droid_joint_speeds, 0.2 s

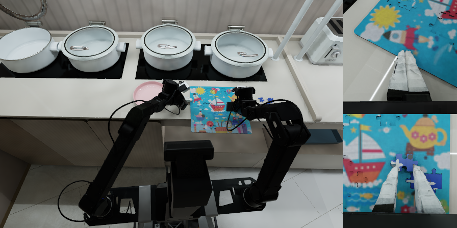R joints 4 109 -53 -11 -6 7, 429 -317 32, 68 -5 -73, -9 -100 -1, 24. L joints -36 151 -118 -1 -27 17, 490 -102 14, 36 -79 -50, -91 -41 -1, 0. Camera -113 44 809, 54 -4 -84, -6 -100 0

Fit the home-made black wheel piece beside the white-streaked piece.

[0.00, 0.00, 0.00, -0.01, 0.00, 0.00, 0.81, 0.00, 0.00, 0.00, 0.00, 0.00, 0.00, 1.00]
